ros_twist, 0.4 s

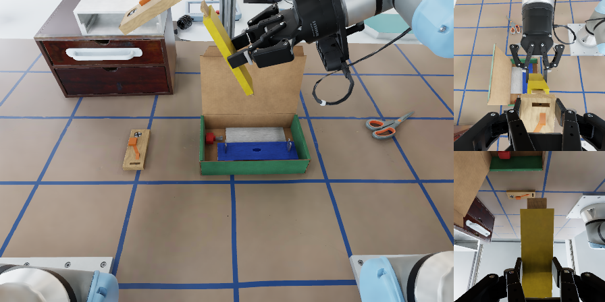R 357 5 330, 1 88 -47, -100 -1 -4, 44. L 357 77 441, 3 -47 -88, -100 0 -3, 52. Camera -78 32 577, 65 -3 -76, -2 -100 2

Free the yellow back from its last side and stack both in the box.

right_twist: {linear: {x: 0.000, y: 0.000, z: 0.001}, angular: {x: 0.00, y: 0.00, z: 0.00}}
right_gripper: {position: 0.004}
left_twist: {linear: {x: 0.000, y: 0.048, z: -0.001}, angular: {x: 0.00, y: 0.00, z: 0.00}}
left_gripper: {position: 0.013}
